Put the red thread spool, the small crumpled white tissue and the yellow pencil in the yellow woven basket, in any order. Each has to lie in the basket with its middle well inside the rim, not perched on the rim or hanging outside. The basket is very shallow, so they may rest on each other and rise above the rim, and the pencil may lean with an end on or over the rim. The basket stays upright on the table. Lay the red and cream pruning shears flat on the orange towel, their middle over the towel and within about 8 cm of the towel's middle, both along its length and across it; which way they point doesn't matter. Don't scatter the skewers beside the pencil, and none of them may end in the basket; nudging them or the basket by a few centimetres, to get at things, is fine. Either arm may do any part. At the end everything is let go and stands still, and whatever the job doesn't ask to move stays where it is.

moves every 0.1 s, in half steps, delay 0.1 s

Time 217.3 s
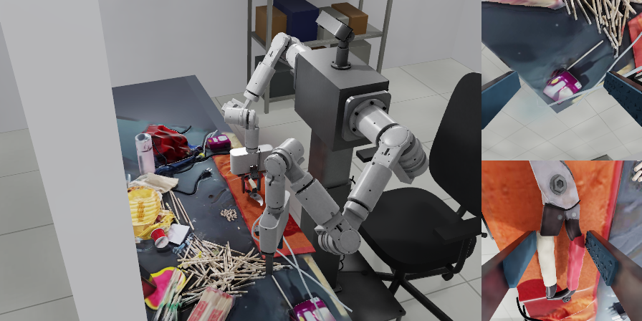C535 R511819657500600500404500473053e509772715 L526770517503600500531499595094e570735500

R499518502e487498512
R500514500e483494511
R500510500
R500508500
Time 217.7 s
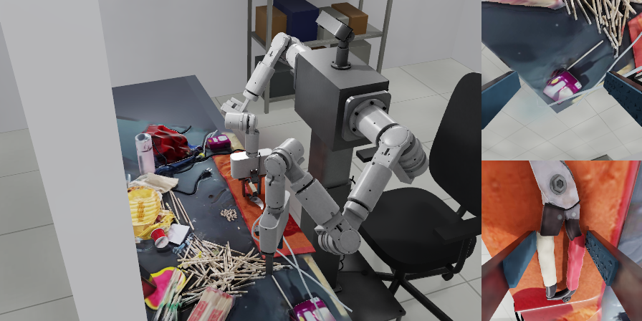C535 R512822658500600500404500472053e508772717 L526770517503600500531499595094e570735500

R500504500500500500519
R499502502500500500519
R500500500500500500511
hold
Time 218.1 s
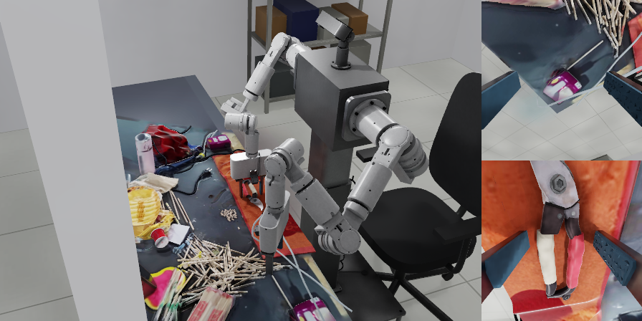C535 R511822658500600500404500472072e508772717 L526770517503600500531499595094e570735500

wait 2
R500488500
R500476500
R500474500
R500478500e475482497
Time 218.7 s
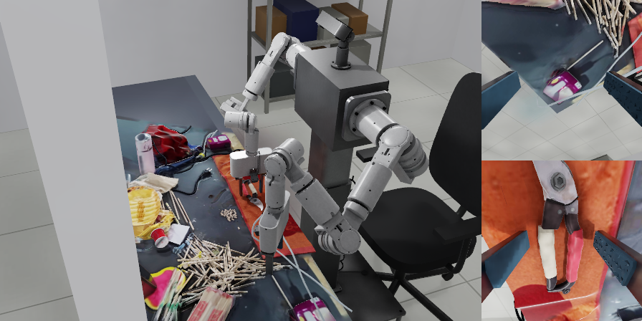C535 R511819658500600501404500472072e507771716 L526770517503600500531499595094e570735500

R500478500e471478498
R500472500
R500472500
R501484498
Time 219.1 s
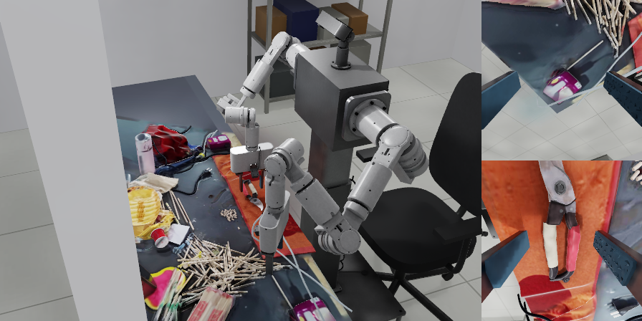C535 R511814658500600501404500473072e503768715 L526770517503600500531499595094e570735500

R501494498e485488501
R500498500e486490503
hold
hold
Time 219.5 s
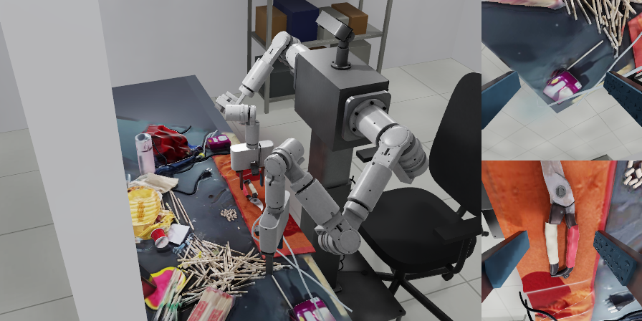C535 R512812658500600500404500472072e502766714 L526770517503600500531499595094e570735500

hold
hold
R495500496e498498499
R477500487498500499500e494496498
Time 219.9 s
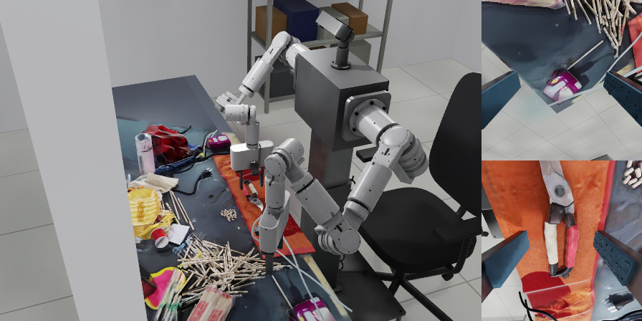C535 R511813658500600501404500473072e501766714 L526770517503600500531499595094e570735500

R456498475496500500500e491492497
R434494465494500500500e488486493
R415492458492500499500e485480490
R399492456491500501500e481476489
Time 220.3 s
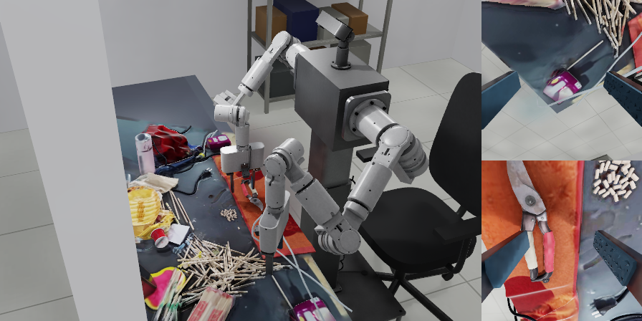C535 R501812651501600497404500472072e500763713 L526770517503600500531499595094e570735500

R385490459490500503500e478474490
R376490466489498502500e478472490
R373490474489496502500e476470489
R372490482490496505500e476466489
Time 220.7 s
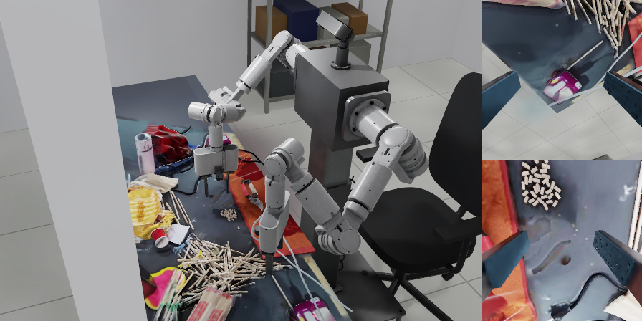C535 R472810642500599488405496469072e494757710 L526770517503600500531499595094e570735500

R377492492490494505500e476466489
R387496500490492503500e478466490
R401498503492490504500e478464490
R414498506492490504500e479464492
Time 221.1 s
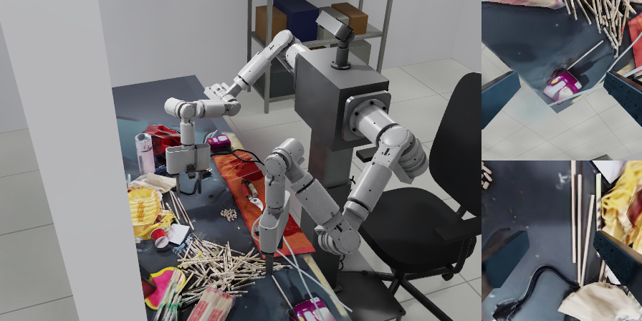C535 R447809641498598481408490463072e490750708 L526770517503600500531499595094e570735500

R431500508493490502500e483468494
R443504509495490502500e486472493
R459502506495490502500e489476496
R473502505497494501500e491482497
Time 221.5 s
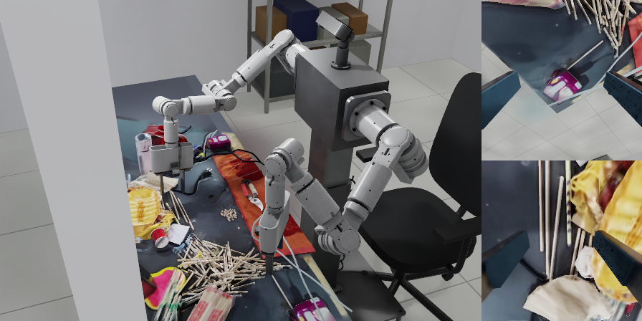C535 R435810643498597476411487455072e487744707 L526770517503600500531499595094e570735500

R484500503498498499500e494488498
R494498500e498496499
hold
hold
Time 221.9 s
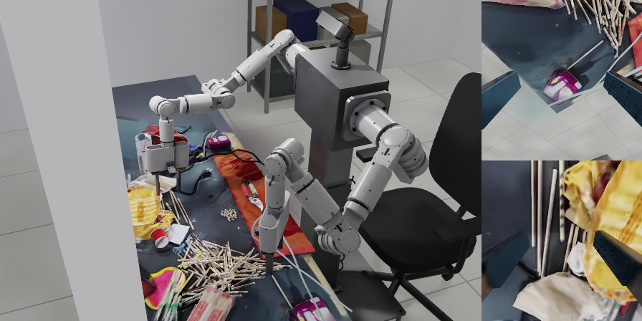C535 R433810644498597475412487455072e486742707 L526770517503600500531499595094e570735500

hold
hold
R501512496500500500460
R500520494500500500460
R500520494500500500460
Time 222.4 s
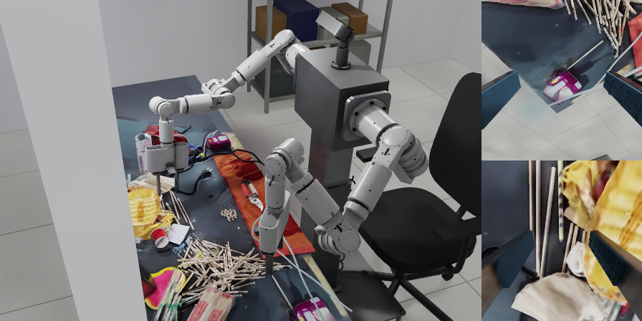C535 R432811644498597475412487455055e486742706 L526770517503600500531499595094e570735500

R500520494500500500468
R500518496500500500482
R501516496500500500493
R501514496
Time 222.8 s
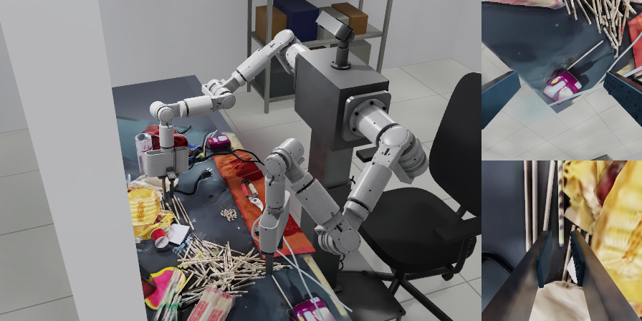C535 R432816643498597475412487455019e486742706 L526770517503600500531499595094e570735500

R501508498
R499508497
R499510497
R499510497
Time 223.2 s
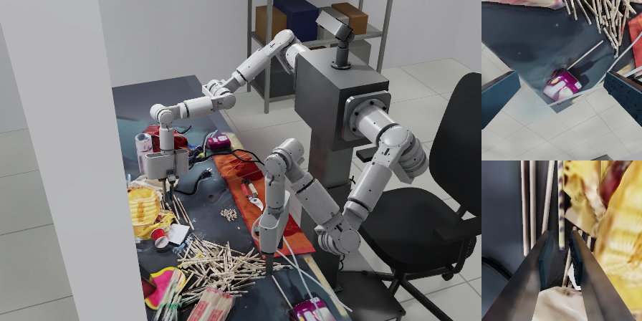C535 R432818642498597476411487455017e486742705 L526770517503600500531499595094e570735500

R501508496
R501506498
R499508497
R499508497
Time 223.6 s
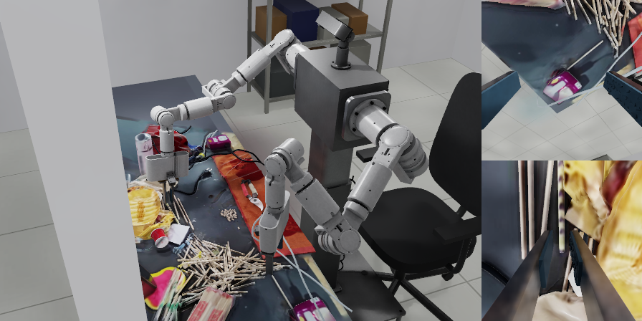C535 R432820642498597476411487455017e486741705 L526770517503600500531499595094e570735500

R501504498
R501504498
R501506498
R498504499
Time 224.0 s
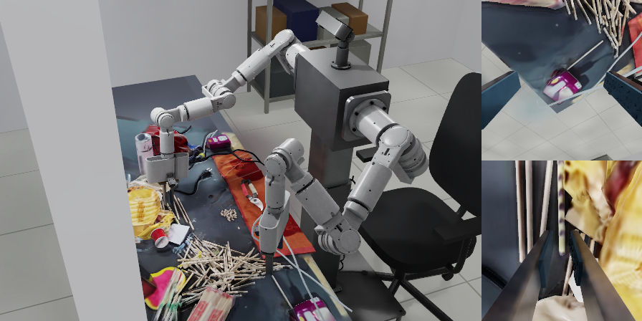C535 R432821641498597476411487455017e486741704 L526770517503600500531499595094e570735500

R498504499
R501504498
R501504498
R500504500
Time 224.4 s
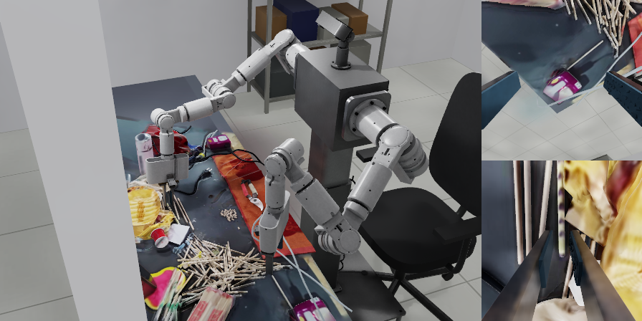C535 R432822641498597476411487455017e486740704 L526770517503600500531499595094e570735500

R500504500
R499504497
R501504498
R501504498
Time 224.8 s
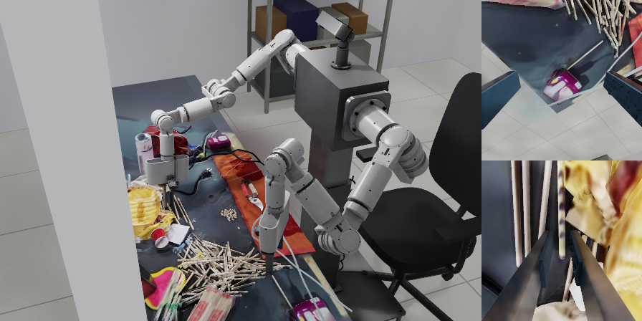C535 R432823641498597476411487455017e486740704 L526770517503600500531499595094e570735500

hold
hold
hold
hold
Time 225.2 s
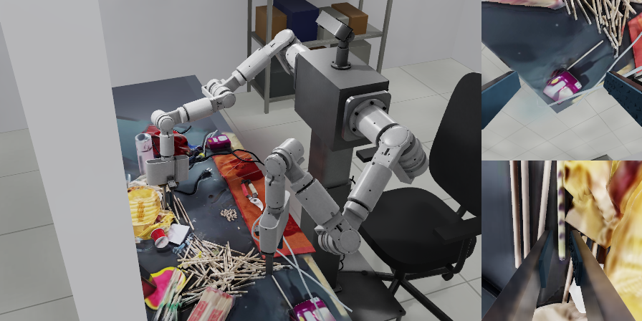C535 R432823641498597475411487455017e486740704 L526770517503600500531499595094e570735500

hold
R498504499
R498506499
R500502500499500502490
R500500500500500500490
Re498494499
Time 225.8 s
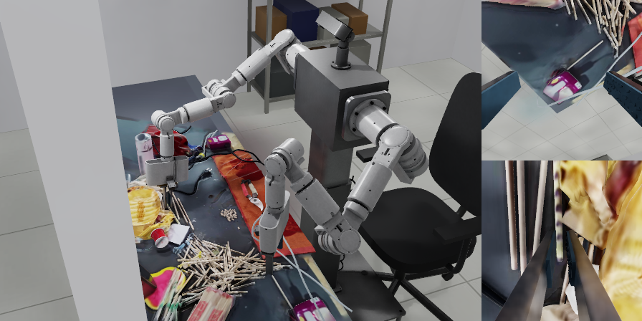C535 R432824640497597475412486455008e486740704 L526770517503600500531499595094e570735500

hold
hold
hold
R503490503
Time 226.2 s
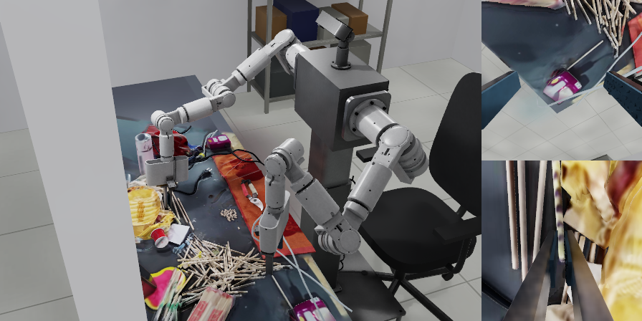C535 R431824641498597475411486456006e486740704 L526770517503600500531499595094e570735500

R507478505
R507476503
R504474501
R499474502
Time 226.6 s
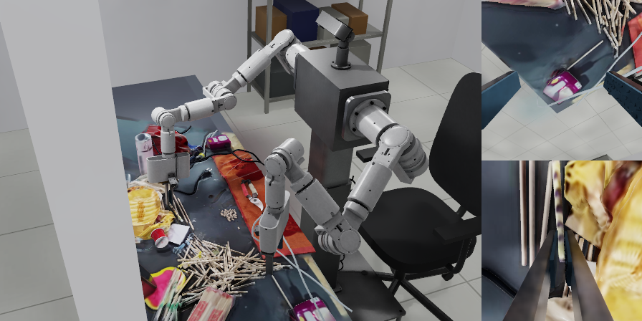C535 R433818640498597475412486454006e487742704 L526770517503600500531499595094e570735500

R500472500
R500472500
R500478500
R500478500
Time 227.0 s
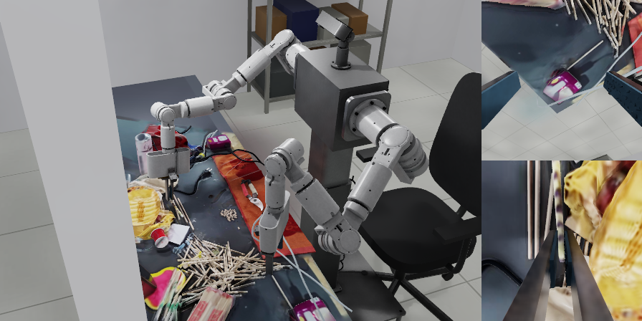C535 R434814640498597475412487454006e487742704 L526770517503600500531499595094e570735500

R497474501
R498476499
R498488499
hold
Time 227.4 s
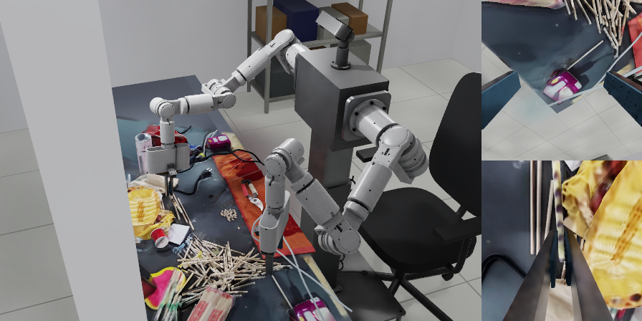C535 R434809640498597475412487454006e486741704 L526770517503600500531499595094e570735500

hold
hold
R471500498498508510500e497502507
R407498493493528530500e490504522
R365490490487538540500e482500532
